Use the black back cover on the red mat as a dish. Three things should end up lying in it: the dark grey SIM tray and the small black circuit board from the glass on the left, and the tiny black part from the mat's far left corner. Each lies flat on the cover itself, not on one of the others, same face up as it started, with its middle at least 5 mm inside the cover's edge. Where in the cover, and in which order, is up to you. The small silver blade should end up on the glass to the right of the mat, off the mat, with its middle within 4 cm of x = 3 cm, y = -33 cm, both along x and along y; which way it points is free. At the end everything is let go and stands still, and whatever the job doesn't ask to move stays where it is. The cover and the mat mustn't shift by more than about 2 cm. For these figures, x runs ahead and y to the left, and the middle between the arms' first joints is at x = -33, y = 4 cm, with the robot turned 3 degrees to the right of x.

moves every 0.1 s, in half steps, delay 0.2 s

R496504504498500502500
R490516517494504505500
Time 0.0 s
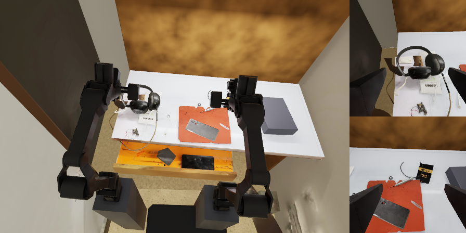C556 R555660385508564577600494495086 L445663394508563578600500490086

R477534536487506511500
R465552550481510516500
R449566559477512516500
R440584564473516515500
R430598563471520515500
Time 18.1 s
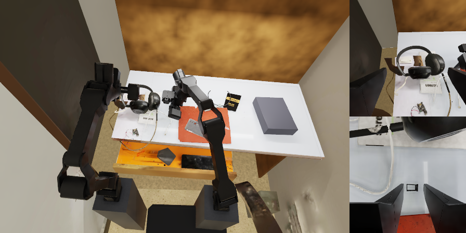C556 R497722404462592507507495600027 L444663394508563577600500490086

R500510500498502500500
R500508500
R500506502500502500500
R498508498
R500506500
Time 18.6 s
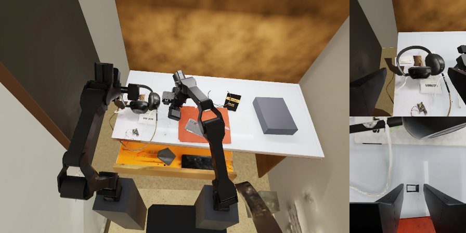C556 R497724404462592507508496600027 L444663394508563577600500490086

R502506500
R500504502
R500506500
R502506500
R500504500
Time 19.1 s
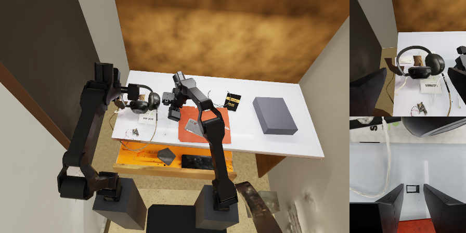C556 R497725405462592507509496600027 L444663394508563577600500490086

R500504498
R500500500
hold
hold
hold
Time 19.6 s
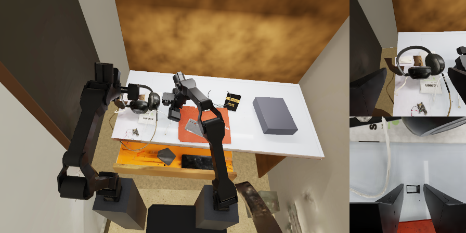C556 R497726404462592507509496600027 L444663394508563577600500490086

R500500500500500500472
R500502500500500500472
R500502500500500500485
R500502500500500500486
R500500498500500500486
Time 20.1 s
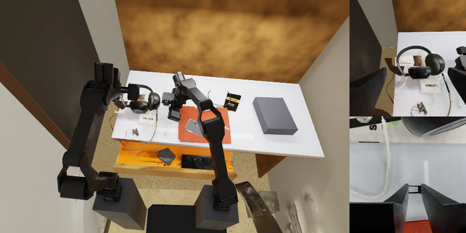C556 R497726405462592507509495600014 L444663394508563577600500490086

hold
R500496500
R502488500
R500472498
R500456500
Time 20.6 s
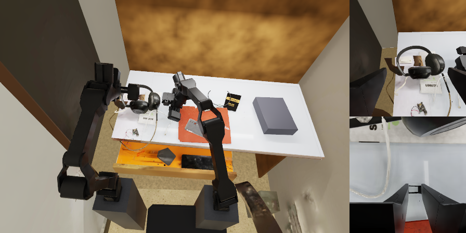C556 R497726404462592507509496600014 L444663394508563577600500490086

R500468500
R500486500
hold
hold
hold
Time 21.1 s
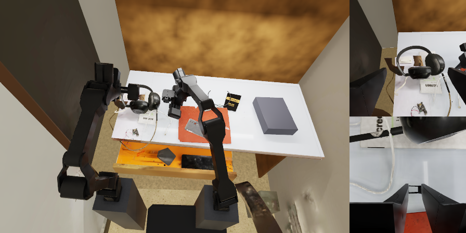C556 R497720404462592507509496600014 L444663394508563577600500490086

R506498499
R526498496
R553498487500502500490
R578498478
R591498467502502498490
R598502456500504498490
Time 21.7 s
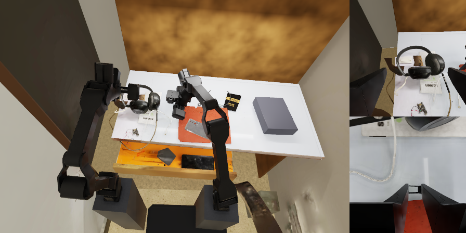C556 R506720402463593507510496599014 L444663394508563577600500490086

R599504444
R596508435500504500490
R588510429
R574512431500504500490
R556512438
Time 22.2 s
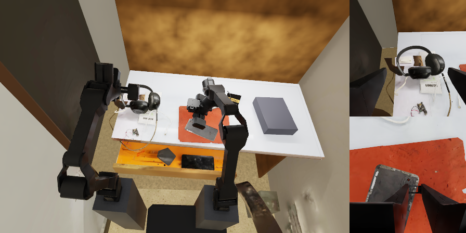C556 R531720387464593508514497599014 L444663394508563577600500490086

R541510450
R523504470
R509502489
hold
hold
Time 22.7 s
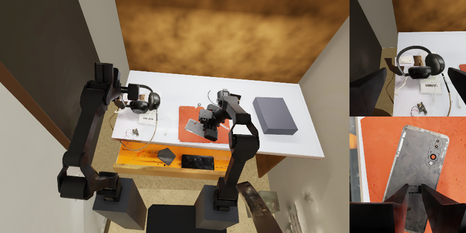C556 R540722377464593508514497599014 L444663394508563577600500490086

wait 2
R500506498
R500510498500502500490
R500512500
R500508502
R500504500502500498514
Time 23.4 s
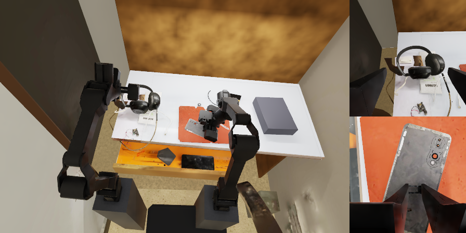C556 R540723377464593509515496599014 L444663394508563577600500490086

R500502500500500498512
R502494500500500500511
R502486500
R500474500
R500464502
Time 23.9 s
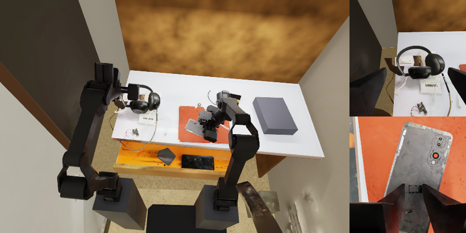C556 R540723376464593509515496599024 L444663394508563577600500490086

R500474504
R500490502
hold
hold
R533502513500518496500
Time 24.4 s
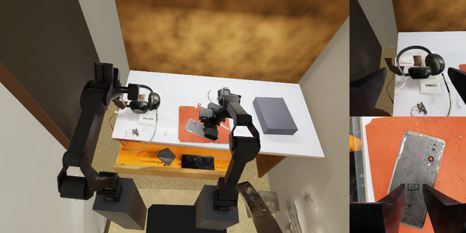C556 R539719377464593509515496599024 L444663394508563577600500490086

R608506536495558488500
R671508544493588485500
R653506530493578487500
R573502511497536494500
R514502503500506498500
hold
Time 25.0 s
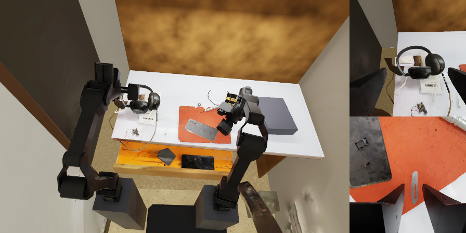C556 R565720385480596520561496579024 L444663394508563577600500490086

hold
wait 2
R500504500
R498506500
R498510498
R498506500500502502500
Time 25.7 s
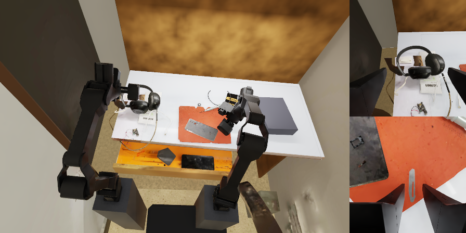C556 R564720385480596520560496580024 L444663394508563577600500490086

R498506498
R498508498
R500510500
R500510500
R500508500
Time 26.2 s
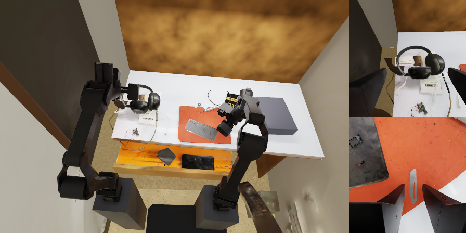C556 R564722385480596520560496580024 L444663394508563577600500490086

R500508500
R500508500
R500508500
R500506500
R498506500
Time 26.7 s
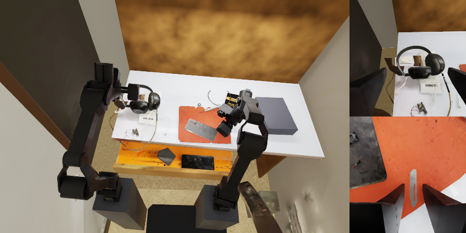C556 R564724385480596520560496580024 L444663394508563577600500490086

R498504500
R500504500
R500506498
R500500500
R500500500
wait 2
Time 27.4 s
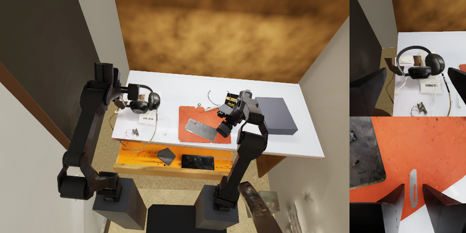C556 R564725385480596520561496579025 L444663394508563577600500490086

R500502500500500500475
R500502500500500500475
R498496500502500500488
R500496498500500500494
R500498498500500500494
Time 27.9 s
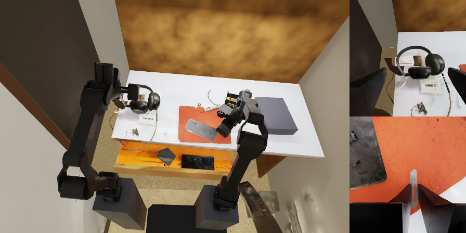C556 R564725385480596520560496580006 L444663394508563577600500490086

R500498500500500500494
R500494500
R500488500
R500470500
R500458498
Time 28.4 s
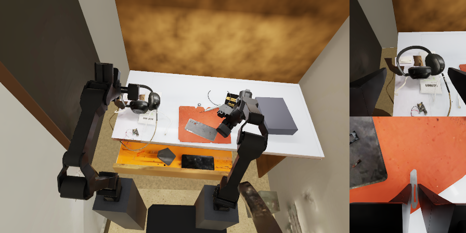C556 R564724385480596520561496580006 L444663394508563577600500490086

R500470500
R500490500
hold
hold
R526504504500508500494
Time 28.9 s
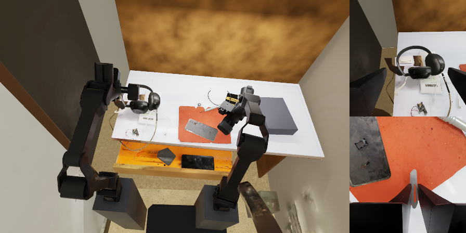C556 R564718385480596520561496579006 L444663394508563577600500490086

R589516508500526500494
R639526507500540500494
R620522499500534500494
R556510499500516500494
R510502501
hold
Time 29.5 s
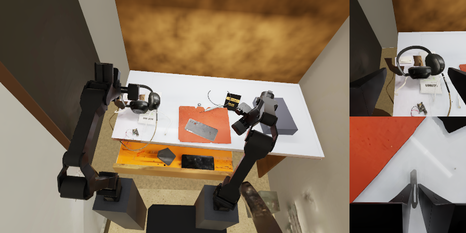C556 R585723386485596524576496564006 L444663394508563577600500490086

hold
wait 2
R502510500
R502520498
R502514500500500498515
R500506500500500498515
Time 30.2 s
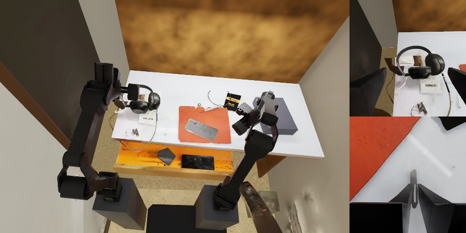C556 R586724386485596524577496564006 L444663394508563577600500490086

R500494502500500498513
R500486500
R498452500500500500540
R498424498500500500540
R500408500500500500526
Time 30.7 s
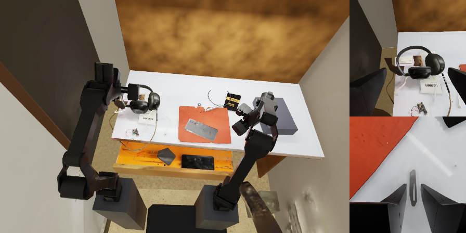C556 R586723386486596524577496564026 L444663394508563577600500490086

R498410498
R500446500
R500482500
hold
hold
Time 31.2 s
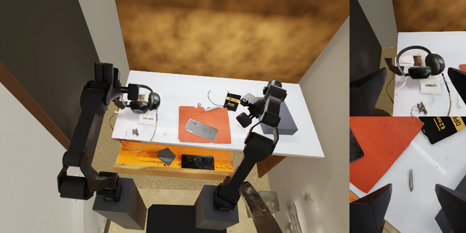C556 R586706386485596523577496564060 L444663394508563577600500490086

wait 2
L502510502498498498500
L508536503491494493500
L518572502481486488500
L526604498472480485500
L531626489468474485500
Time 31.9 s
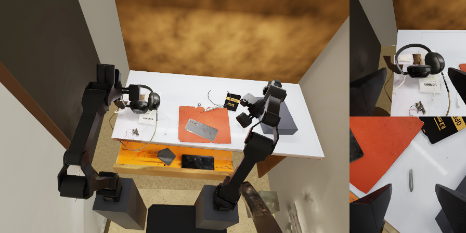C556 R586706386485596523577496564060 L446669395507567574600495494086

L532640479465470487500
L531644465465466489500
L524642452467464493500
L517632444472464499500
L511614443476468502500
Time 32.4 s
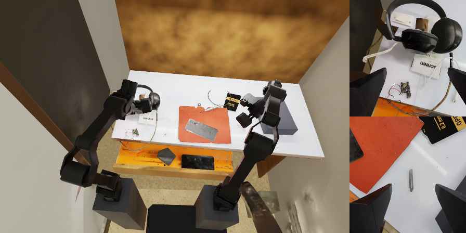C556 R586706386485596523577496564060 L454703386497585552596488524086

L503592447482474504500
L500568456486480505500
L497540472492486505500
L499516488498494502500
L500504498
